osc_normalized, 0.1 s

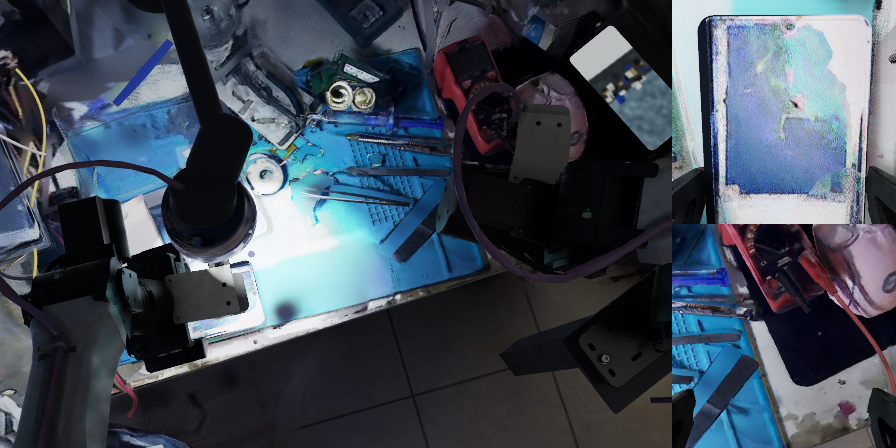R 216 -234 113, 41 -30 -86, -63 -77 -3, 89. L 325 132 27, -6 -28 -96, -94 35 -4, 79. Camera 141 52 875, 19 -14 -97, -58 -82 0

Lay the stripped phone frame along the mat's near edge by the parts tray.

[0.000, 0.000, 0.000, 0.000, 0.000, 0.000, -1.00, 0.009, -0.005, -0.007, 0.000, 0.000, 0.000, -0.53]
